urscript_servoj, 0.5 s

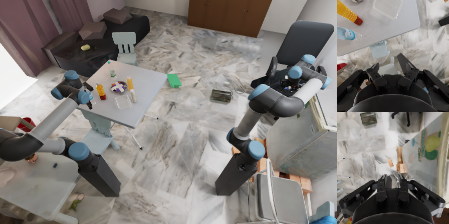R joints -231 -85 87 -92 -90 -25, 441 -925 1082, 0 -1 -100, -43 -90 1, 38. L joints -204 -116 116 -89 -91 18, 328 600 1050, -2 -1 -100, -66 -75 2, 85. Camera -540 0 2066, 62 -1 -79, -1 -100 0
servoj([-4.0278, -1.4817, 1.5163, -1.6113, -1.5716, -0.4418]) # right
rq_move(142) # right
servoj([-3.5544, -2.0331, 2.0315, -1.5576, -1.5845, 0.3081]) # left
rq_move(0) # left

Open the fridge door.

servoj([-4.1173, -1.1620, 1.1064, -1.5147, -1.5701, -0.6497]) # right
rq_move(198) # right
